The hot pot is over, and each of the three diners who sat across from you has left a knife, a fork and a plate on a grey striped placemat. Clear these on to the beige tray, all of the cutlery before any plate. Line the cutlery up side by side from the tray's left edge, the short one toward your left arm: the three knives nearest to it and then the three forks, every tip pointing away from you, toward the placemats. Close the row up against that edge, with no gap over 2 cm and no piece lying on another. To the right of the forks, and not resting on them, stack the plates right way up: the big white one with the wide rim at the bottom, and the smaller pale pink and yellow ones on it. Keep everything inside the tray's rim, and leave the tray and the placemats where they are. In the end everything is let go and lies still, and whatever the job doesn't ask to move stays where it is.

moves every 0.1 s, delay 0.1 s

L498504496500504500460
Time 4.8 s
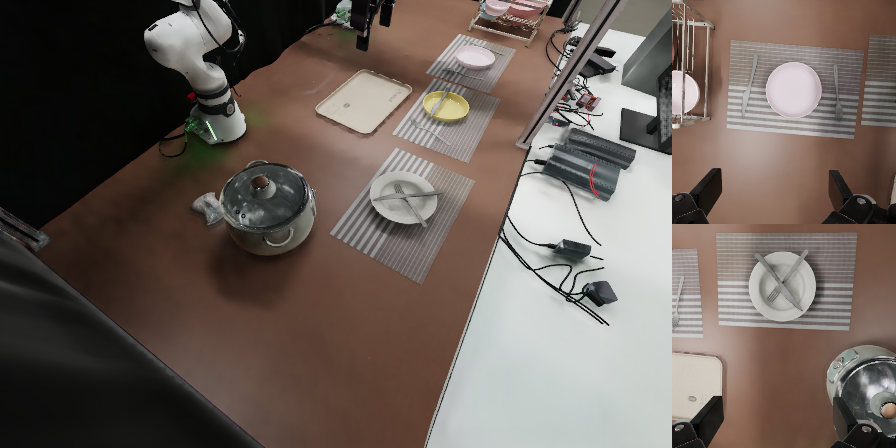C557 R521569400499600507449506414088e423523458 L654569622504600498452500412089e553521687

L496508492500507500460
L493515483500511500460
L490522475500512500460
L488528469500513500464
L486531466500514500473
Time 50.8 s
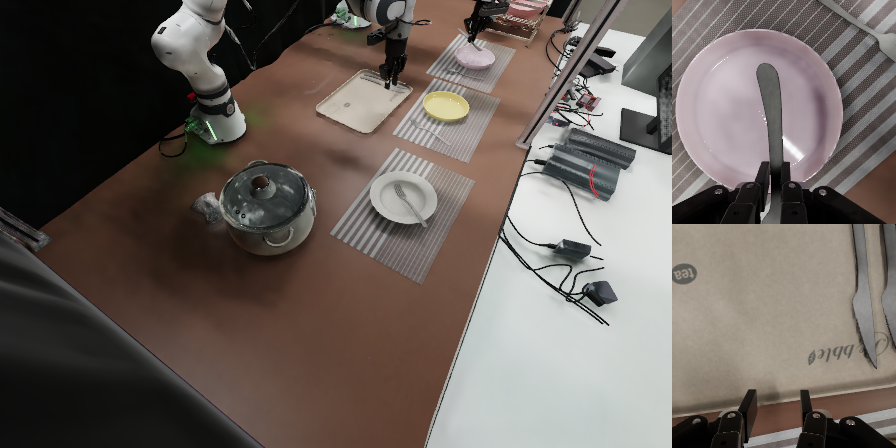C557 R557665516504600494572501569039e461547467 L659669615499600500402499482014e584538680

R491495455502501499500 L458487484500522499490
R491495455 L458487484500522499490
R492495455502501499500 L459486484500522499490
R492495454502501499500 L460487484500522499490
R492495454502501499500 L460487484500522499490
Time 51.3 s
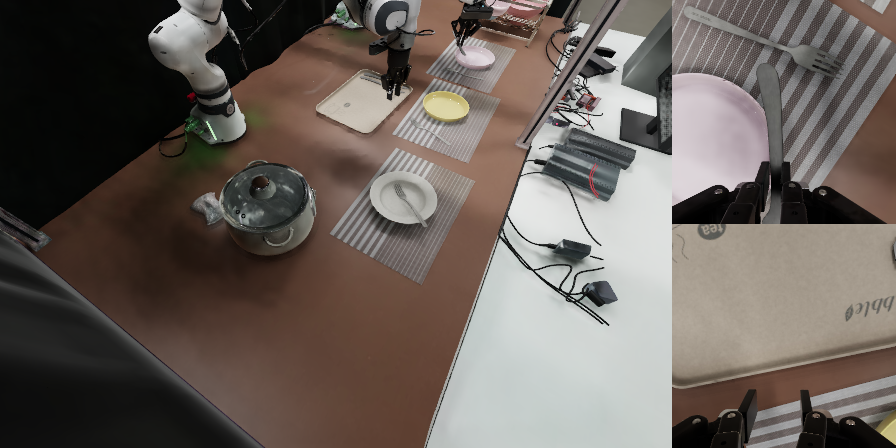C557 R557665499504600494575501566039e458544461 L644669606499600500400499506014e580535679

R492496454501501499500 L461487483500522499490
R493496455501501499500 L461487483500522499490
R493496456502501499500 L462487483500523498490
R493496456502501498500 L462487483500523498490
R493496456502501498500 L462487483500522498490
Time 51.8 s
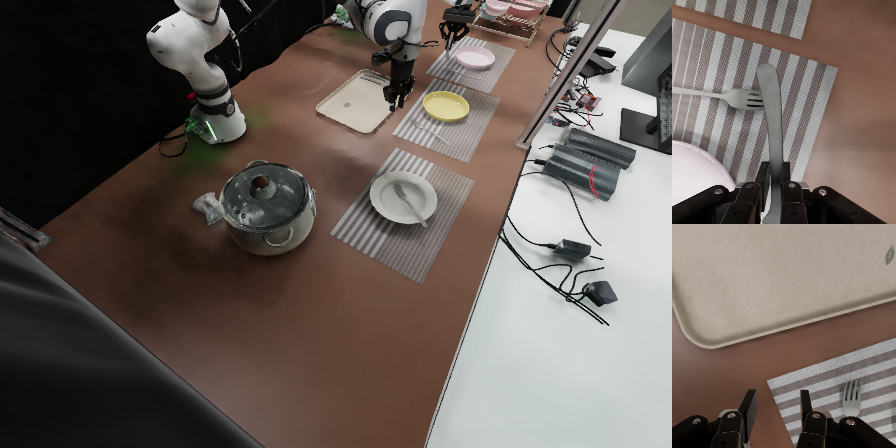C557 R558665481504600492578502562039e455543456 L629669597498600500405498531014e576533677

R493496456502501498500 L463487483500522498490
R493496457502501499500 L463488483500522498490
R494495457502501499500 L464488483500522498490
R495495457502501498500 L464488483500522498490
R496495457 L465488483500522498490
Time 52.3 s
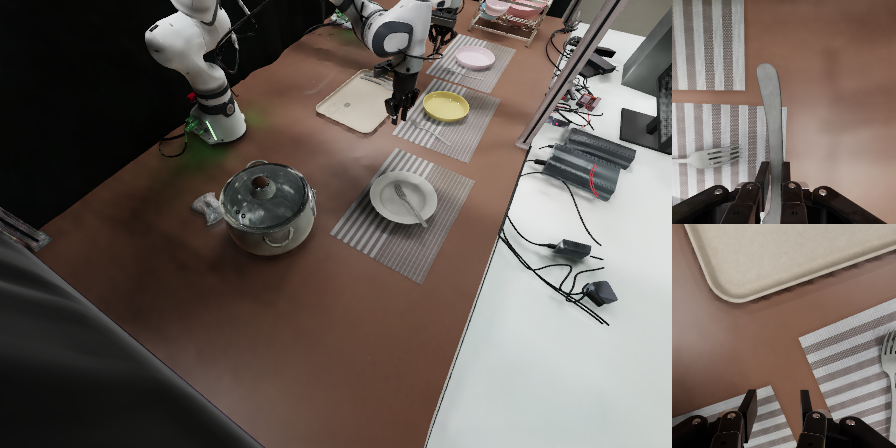C557 R558665462504599491581502558039e453542451 L613669589498600500415499553014e573532675

R497495457502501498500 L465488483500522498490
R498495457 L465488482500522498490
R500495458502501498500 L465488482500522498490
R501496458502501498500 L465489481500522499490
R502497459502501498500 L465489481500522499490
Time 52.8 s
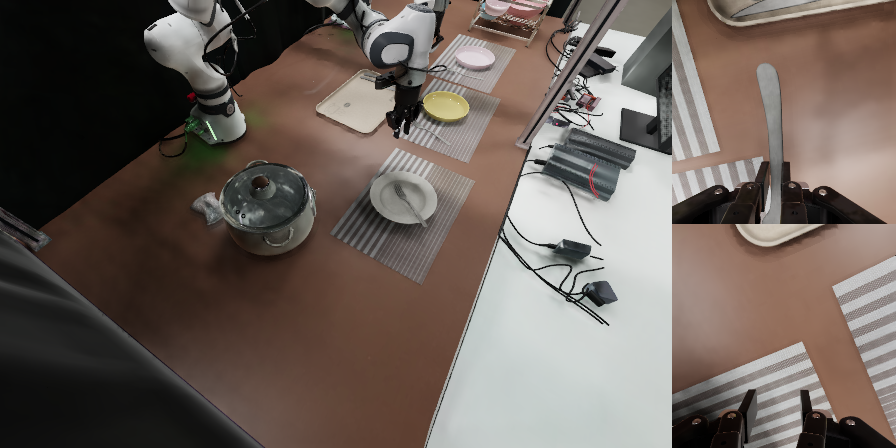C557 R558665444505599489584502555039e451542446 L598668580499600499431499573014e570531672

R502499459503501498500 L466490480501522499490
R503500459503501498500 L466492480501522499490
R504502459503501498500 L465493479501522499490
R504502459503501499500 L465493478501522500490
R505503459503501499500 L466493477501522500490
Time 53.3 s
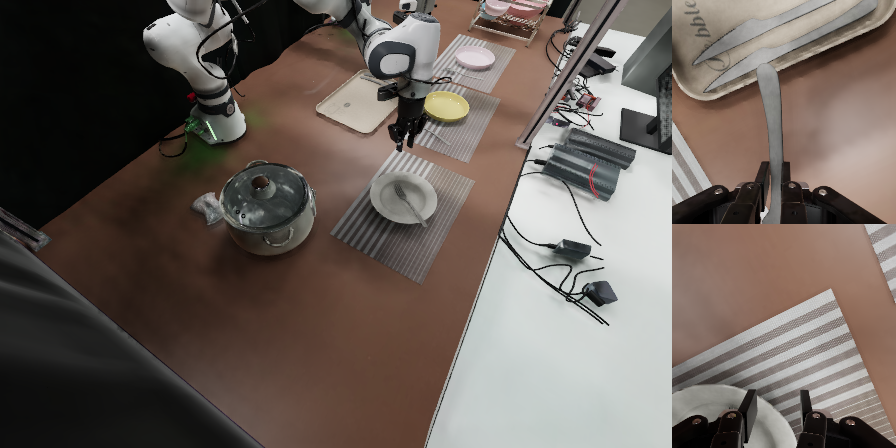C557 R559663427506599486586502551039e449544442 L583668573500600499451501587014e568532668

R505503458504501499500 L467492475502521500490
R504503458504501499500 L467492474502521500490
R503503458503501499500 L467493473502522500490
R502503458503501500500 L467494472502522501490
R503504458503501500500 L467496473502522501490
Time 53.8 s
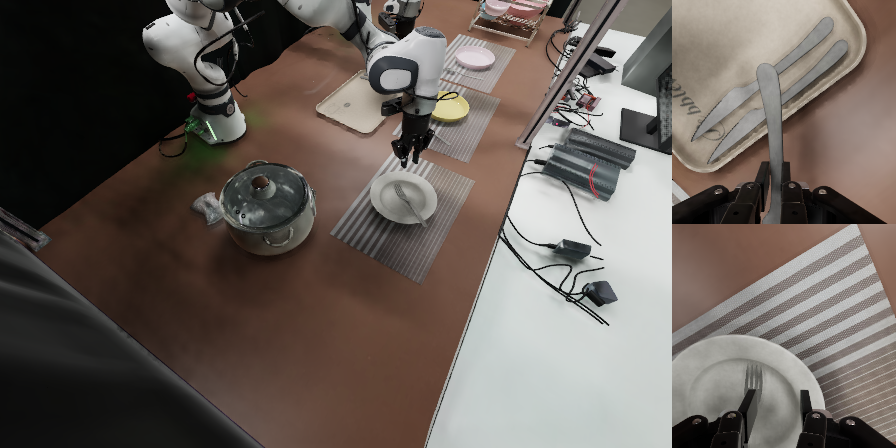C557 R560664409507599485588501547039e450547437 L568668565500600499474501597014e567534664

R503505458503501500500 L468497473502521501490e501513480
R503507459503501500500 L468499473502521500490e500514478
R503508459503501500500 L469501473502521500490
R503509464503501500500 L475503475502522499490
R503510468503501500500 L480505477502522499490
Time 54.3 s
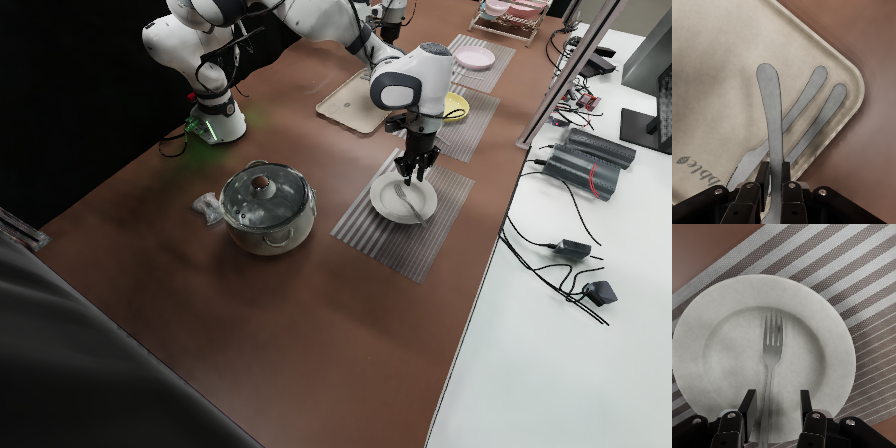C557 R561665390507598483591501542039e451553432 L552670556499600499502501600014e567539656

R502510475503501500500 L487506480502521499490
R502510480503501500500 L492506483502521500490
R501510485503502500500 L497506486502521500490
R501509487503502500500 L500505488501521499490
R500509490503502500500 L502503489501521499490
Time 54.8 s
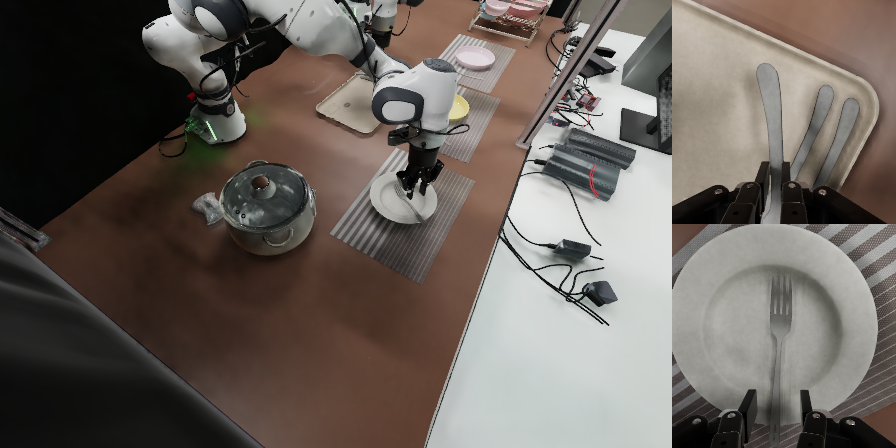C557 R562668382507598483592500539039e453558429 L545675552499600499524501597014e568544651

R500509492502502500500 L502502490501521499490
R499509494502503500500 L502501491501521499490
R499509496502503500500 L503500491501522499490
R500510497501504500500 L503500492501522499490
R500511499501504500500 L504500492501522499490
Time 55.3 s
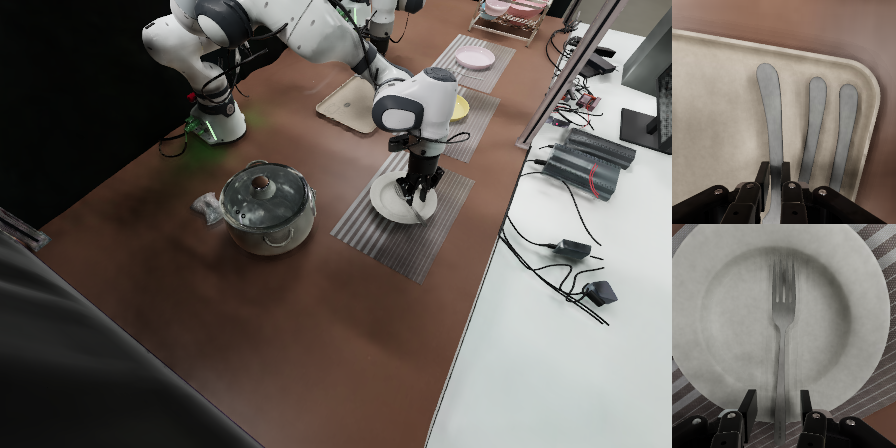C557 R562671379506598483593500536039e454561428 L544679551499600499549501587014e570547648

R501509500501503500500 L504497492501516499490
R501506500 L504494492501510500490
R501503500 L505491493501506500490
L505490493501504499490
L506489494501503499490
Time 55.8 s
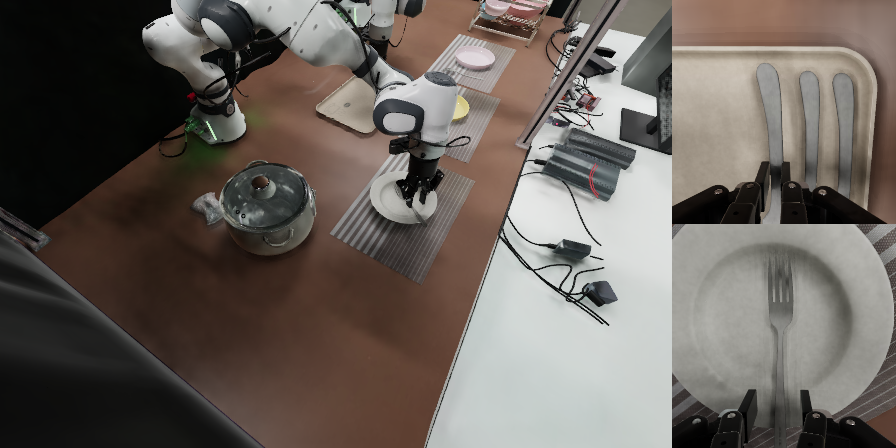C557 R562672379506598482594500534039e455562428 L544681551499600499558501581014e571549647

R499502500 L506489494501503499490
R499502501 L505491495
R500501502 L504494497
L502498500
hold
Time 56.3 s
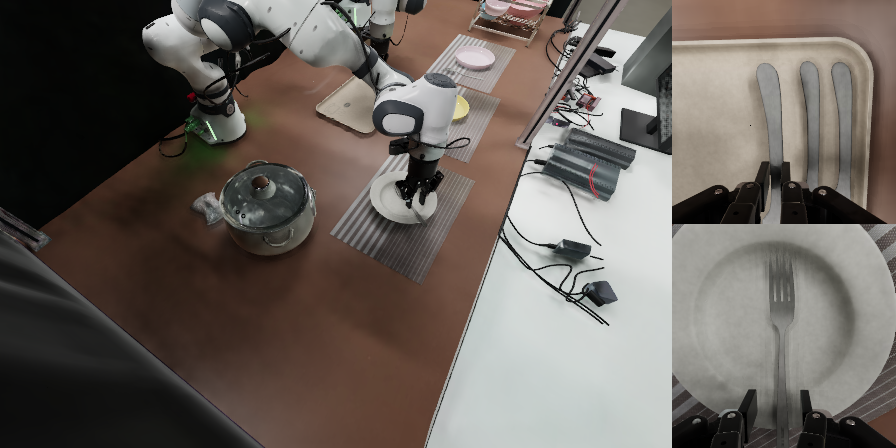C557 R562673379506598483594500533039e455562428 L545678549500600500561500579014e571549647

L500501502
L499501502
hold
hold
hold
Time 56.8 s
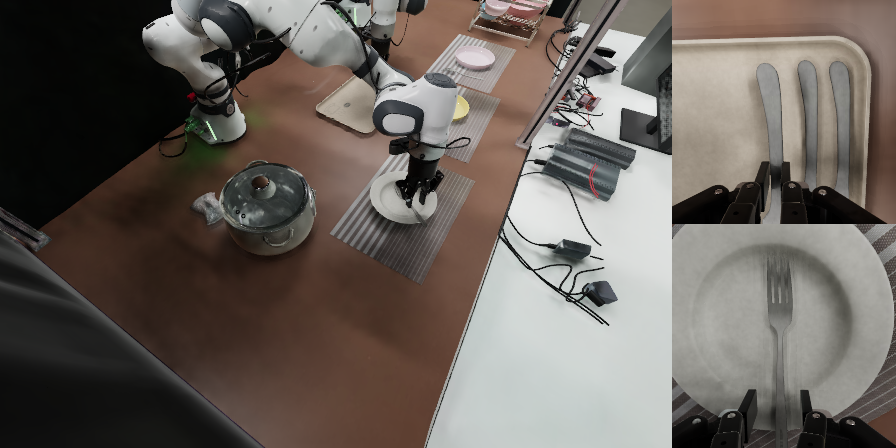C557 R562673379506598483594500533039e455562428 L545679549499600500561500579014e572550647

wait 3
R500502501500499500489 L500503502
R499505501500499500489 L500505502
R499508502500499500492 L500508503
R499510503 L501510504
R500511503 L501512503500501500490
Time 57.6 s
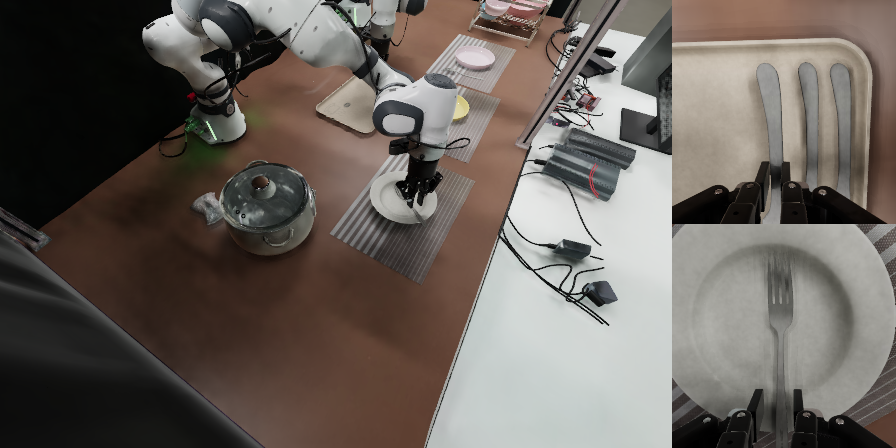C557 R562674379505598483594500533028e455563428 L545680550499600501561500579014e572550647

R500512502 L502513503
R500512501 L503513501
R500511500 L503513500
R501511499 L503514499498502498490
R501511499 L503514498498502498490
